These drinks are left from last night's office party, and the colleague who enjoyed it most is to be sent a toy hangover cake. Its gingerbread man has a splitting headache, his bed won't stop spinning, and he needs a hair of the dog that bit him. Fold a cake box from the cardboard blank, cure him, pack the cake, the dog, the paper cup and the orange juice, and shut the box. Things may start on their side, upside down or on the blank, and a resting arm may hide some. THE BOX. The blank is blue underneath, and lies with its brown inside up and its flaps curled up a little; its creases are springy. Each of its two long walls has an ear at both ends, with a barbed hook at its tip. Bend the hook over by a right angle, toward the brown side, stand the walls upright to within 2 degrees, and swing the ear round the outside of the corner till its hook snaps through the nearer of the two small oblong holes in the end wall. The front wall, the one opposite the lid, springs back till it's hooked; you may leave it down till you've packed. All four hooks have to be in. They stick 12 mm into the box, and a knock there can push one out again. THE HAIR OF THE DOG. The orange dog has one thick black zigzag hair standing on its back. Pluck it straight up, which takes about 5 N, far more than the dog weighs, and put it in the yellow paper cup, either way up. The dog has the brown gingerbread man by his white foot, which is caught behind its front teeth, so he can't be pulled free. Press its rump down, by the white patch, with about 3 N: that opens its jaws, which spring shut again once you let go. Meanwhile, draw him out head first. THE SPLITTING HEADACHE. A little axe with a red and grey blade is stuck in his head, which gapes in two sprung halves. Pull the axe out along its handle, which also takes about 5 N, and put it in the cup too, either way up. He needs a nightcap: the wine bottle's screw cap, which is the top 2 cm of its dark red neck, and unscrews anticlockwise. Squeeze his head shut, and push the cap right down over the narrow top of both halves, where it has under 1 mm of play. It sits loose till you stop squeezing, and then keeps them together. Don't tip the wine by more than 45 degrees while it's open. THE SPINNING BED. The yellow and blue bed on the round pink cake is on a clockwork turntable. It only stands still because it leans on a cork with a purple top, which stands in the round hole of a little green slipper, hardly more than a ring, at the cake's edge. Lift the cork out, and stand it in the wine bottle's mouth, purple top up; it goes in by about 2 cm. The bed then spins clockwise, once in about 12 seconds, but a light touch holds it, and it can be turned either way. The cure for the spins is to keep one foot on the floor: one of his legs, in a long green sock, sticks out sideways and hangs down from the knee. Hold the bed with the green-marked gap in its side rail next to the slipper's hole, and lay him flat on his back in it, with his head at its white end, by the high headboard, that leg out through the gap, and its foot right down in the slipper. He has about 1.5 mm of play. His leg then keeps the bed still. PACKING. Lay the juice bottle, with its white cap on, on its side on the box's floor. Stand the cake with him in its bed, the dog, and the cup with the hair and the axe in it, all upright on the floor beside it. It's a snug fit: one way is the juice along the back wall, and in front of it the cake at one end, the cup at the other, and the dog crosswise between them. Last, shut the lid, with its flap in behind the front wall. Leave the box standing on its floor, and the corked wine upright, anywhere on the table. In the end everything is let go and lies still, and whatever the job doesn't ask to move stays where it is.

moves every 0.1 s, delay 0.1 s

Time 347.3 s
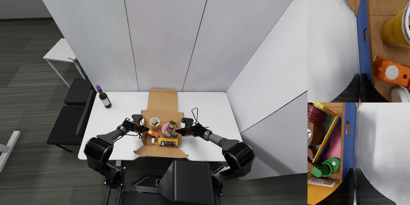C557 R542736340480594529598521499000 L472735346523594525597479487000

R484492509504501500500 L514492508504499500500
R501480512503500504514 L498481509504499499506
R515468515502500507506 L485469511505499499506
R507471527499501513506 L491466519508498504514
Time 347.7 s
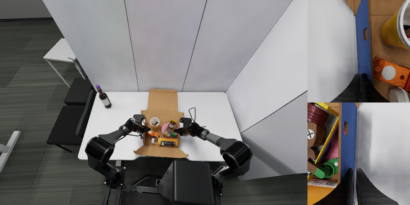C557 R542735341483595528598518497005 L472734346520595525598483488001

R493479536495502518500 L503468527511496508512
R482488544495502521509 L515474530512495511519
R480493546496502521508 L520479530513495512513
R485494537499502516505 L516485524510496509507
